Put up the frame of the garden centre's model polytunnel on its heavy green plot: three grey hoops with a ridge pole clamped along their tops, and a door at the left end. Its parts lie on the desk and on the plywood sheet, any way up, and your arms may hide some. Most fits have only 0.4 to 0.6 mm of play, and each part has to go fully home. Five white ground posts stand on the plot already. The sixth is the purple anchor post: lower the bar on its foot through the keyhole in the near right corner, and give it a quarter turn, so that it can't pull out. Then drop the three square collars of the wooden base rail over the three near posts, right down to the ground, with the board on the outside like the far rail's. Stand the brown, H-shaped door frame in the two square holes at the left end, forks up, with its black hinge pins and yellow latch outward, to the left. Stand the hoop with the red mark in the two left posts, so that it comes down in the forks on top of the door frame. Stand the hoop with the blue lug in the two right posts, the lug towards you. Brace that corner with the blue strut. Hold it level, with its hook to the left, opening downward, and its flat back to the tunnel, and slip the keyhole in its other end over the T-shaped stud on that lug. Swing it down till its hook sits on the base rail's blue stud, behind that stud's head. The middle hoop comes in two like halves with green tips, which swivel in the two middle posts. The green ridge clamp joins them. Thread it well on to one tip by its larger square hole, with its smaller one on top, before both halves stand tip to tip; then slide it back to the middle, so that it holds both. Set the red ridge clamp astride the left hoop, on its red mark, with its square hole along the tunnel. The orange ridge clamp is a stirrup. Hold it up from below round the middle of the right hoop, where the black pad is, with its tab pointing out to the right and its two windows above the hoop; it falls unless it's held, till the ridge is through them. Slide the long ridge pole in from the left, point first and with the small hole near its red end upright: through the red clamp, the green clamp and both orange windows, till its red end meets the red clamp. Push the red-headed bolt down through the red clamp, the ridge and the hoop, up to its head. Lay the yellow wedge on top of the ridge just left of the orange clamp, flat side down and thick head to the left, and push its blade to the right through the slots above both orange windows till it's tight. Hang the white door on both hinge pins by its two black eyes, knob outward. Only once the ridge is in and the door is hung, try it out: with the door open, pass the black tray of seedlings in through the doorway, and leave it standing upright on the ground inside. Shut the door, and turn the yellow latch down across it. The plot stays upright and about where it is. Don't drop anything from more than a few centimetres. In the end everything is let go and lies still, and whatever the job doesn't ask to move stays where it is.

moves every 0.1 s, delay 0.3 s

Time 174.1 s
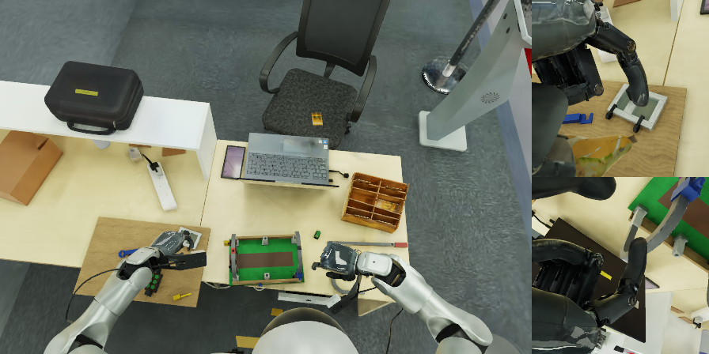C563 R545780313466594502412468535035e627748263 L437792333530595487497488401029e381748256

R517500484486508510500 L474515511503491516500
R517500484486508510500 L475514512503491515500e511512500
R517500483486508510500 L475514512503491515500e514515500
R516500483486508510500 L476517509502490515500
